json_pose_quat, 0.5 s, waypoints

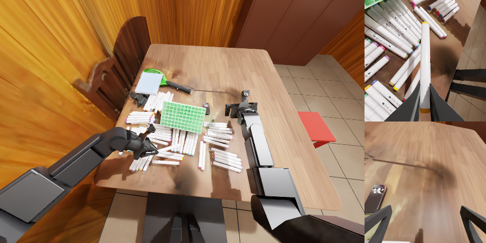R 612 -277 144, 85 -11 -51, -4 -99 15, 99. L 361 141 130, -8 -67 -74, -81 -39 44, 13. Base. Camera 220 23 646, 50 0 -87, 0 -100 0
{"right": {"position": [0.612, -0.277, 0.144], "rotation": [0.074, 0.868, 0.020, 0.490], "gripper": 0.099}, "left": {"position": [0.361, 0.141, 0.130], "rotation": [0.336, 0.824, -0.438, 0.130], "gripper": 0.013}, "base": [0.000, 0.000, 0.000]}

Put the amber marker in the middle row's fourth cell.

{"left": {"position": [0.380, 0.143, 0.159], "rotation": [0.315, 0.903, -0.284, 0.074], "gripper": 0.000}, "base": [0.000, 0.000, 0.001]}
